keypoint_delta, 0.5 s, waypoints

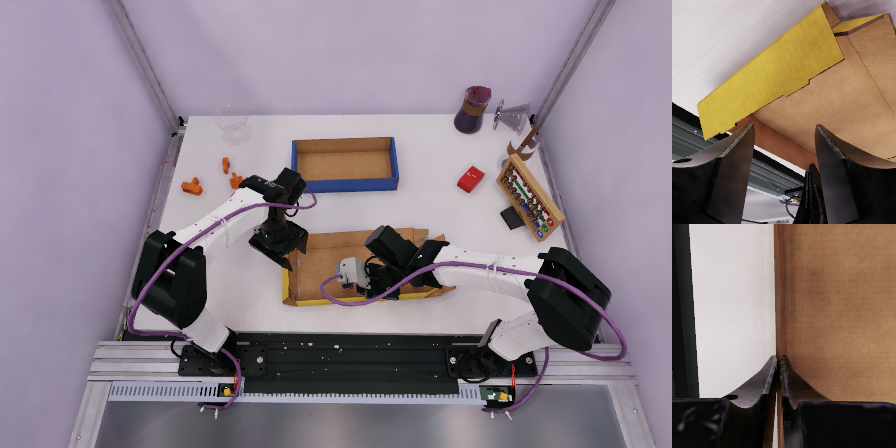R 66 922 322, -56 83 -3, -6 0 100, 3. L -120 878 402, -1 100 2, 57 -1 82, 48. Camera 966, -2 87 49, 100 2 0

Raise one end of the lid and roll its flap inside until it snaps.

R497505508498501519501499510 L471506495535483524505504574
